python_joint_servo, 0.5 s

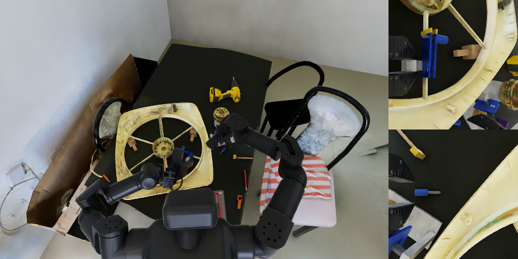R joints -87 -41 98 -84 10 6 80, 556 -207 64, 12 -14 -98, 74 67 0, 35. L joints -47 44 -65 -123 95 34 63, 464 11 69, 66 -27 -70, -37 -93 0, 18. Camera -105 -22 1185, 57 -1 -82, -4 -100 -2
right.servo_j([-1.523, -0.718, 1.713, -1.470, 0.176, 0.101, 1.400])
right.gripper.move(0.035)
left.servo_j([-0.818, 0.767, -1.136, -2.149, 1.653, 0.598, 1.092])
left.gripper.move(0.018)

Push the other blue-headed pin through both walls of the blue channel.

right.servo_j([-1.495, -0.701, 1.727, -1.424, 0.190, 0.082, 1.364])
right.gripper.move(0.036)
left.gripper.move(0.000)
